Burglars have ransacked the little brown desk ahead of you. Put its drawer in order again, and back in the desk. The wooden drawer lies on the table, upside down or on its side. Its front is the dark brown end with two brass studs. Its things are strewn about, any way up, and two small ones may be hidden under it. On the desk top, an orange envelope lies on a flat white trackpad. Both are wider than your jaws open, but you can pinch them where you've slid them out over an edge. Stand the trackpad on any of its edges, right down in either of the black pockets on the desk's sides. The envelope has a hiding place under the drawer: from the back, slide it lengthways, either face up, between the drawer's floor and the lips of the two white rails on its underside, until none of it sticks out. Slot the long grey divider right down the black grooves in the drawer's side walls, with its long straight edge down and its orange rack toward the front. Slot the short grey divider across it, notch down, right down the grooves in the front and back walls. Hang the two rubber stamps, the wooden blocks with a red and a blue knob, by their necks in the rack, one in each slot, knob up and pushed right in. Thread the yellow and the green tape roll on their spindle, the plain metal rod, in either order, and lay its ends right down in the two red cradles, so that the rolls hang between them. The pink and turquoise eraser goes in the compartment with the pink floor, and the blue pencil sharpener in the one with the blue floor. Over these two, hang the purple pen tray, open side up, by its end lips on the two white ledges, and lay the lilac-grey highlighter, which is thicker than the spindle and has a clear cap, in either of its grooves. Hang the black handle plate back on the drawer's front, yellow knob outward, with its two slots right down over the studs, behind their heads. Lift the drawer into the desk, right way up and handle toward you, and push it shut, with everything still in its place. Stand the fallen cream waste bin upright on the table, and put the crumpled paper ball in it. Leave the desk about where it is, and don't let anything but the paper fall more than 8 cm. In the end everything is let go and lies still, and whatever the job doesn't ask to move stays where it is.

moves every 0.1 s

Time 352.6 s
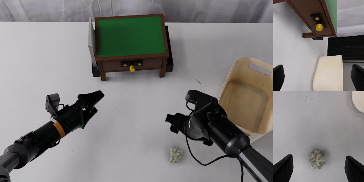C564 R539715319498598518593508465070 L472706341567529568531405509090

R486527485491497499500
R489523488492498500506
R490520490493498500506
R490518491494498499500
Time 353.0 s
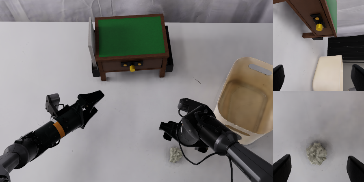C564 R536723315499600509594504466075 L472706341567529568531405509090

R491516491494498499500
R493513492495498499500
R494511494496499500500
R495509495497499500500
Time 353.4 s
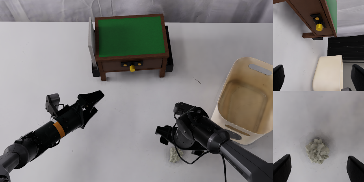C564 R534727313500600504594501466075 L472706341567529568531405509090

R495509495497498500500
R495508495497498500500
R495508494497498499500
R496506495
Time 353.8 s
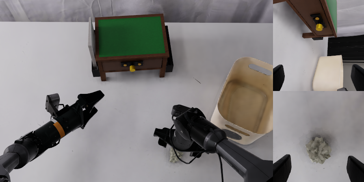C564 R533730311501600501594500467075 L472706341567529568531405509090

R497504497
R498502498
R498501499
R498501499
R498501499
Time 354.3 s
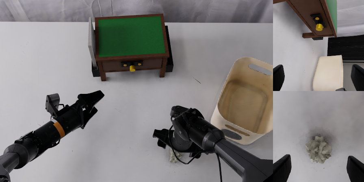C564 R533730311501600500595499467075 L472706341567529568531405509090

hold
hold
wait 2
R500508499
R500516498
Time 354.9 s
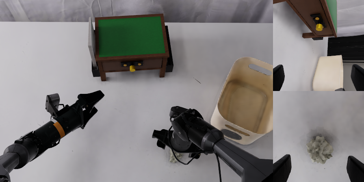C564 R533732311501600500595499468075 L472706341567529568531405509090

R501521497
R501521497
R501517498
R500510499
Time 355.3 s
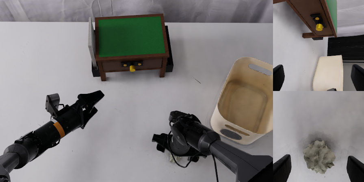C564 R533738310501600500595499468075 L472706341567529568531405509090

R500508499
R500508498
R501509498
R501510498
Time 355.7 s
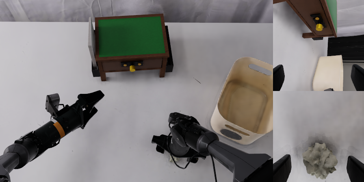C564 R533741310501600500595499468075 L472706341567529568531405509090

R501510498
R501508498
R501505498
R501502498
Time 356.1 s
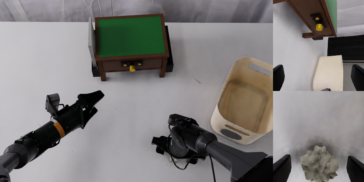C564 R533743310501600500595499468075 L472706341567529568531405509090

R501501499
R501501499
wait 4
R500500500500500501460
R500500500500500501460
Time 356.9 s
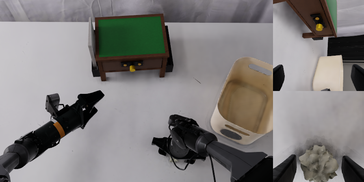C564 R533743309501600500595499468061 L472706341567529568531405509090

R500500500500500500460
R500499500500500500460
R500499500500500500469
R500499500500500500469
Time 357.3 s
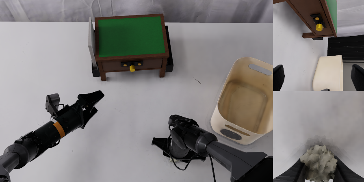C564 R533743309501600500595499468032 L472706341567529568531405509090

R500499500500500500469
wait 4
R500491501
R500482501
R500474500
R500470500
R510463492502502500490
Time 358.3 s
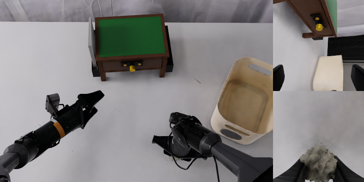C564 R533736308500600500595500468032 L472706341567529568531405509090

R520457484504503500490
R532452486506505500490
R543452491508507499490
R550454502509509498490
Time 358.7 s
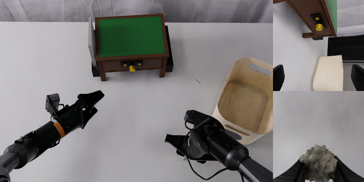C564 R542719305498600508593505463032 L472706341567529568531405509090

R553455509511509498490
R554459517511509498490
R553460523512509498490
R546467528512507498490
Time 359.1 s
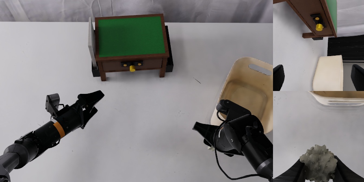C564 R558707310500598520588509453032 L472706341567529568531405509090

R539472529511506499490
R535476529510506499490
R532480533510506499490
R530483536511505499490
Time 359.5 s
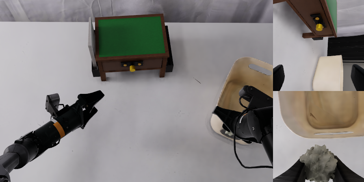C564 R568700318502596528584513448032 L472706341567529568531405509090

R530486539510505499490
R526493542509505499490
R522498544509505500490
R519502545509504500490
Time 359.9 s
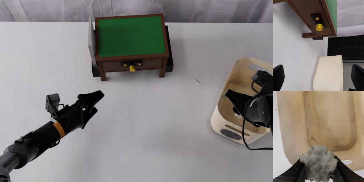C564 R577699331505593537581518444032 L472706341567529568531405509090

R512510538507503500490
R506516529505502500490
R503518522503501500490
R503513515
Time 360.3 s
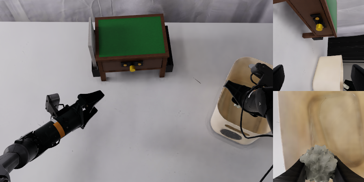C564 R579704340505591541580520444032 L472706341567529568531405509090

R503513508
R503513504
R503514503
R503513503
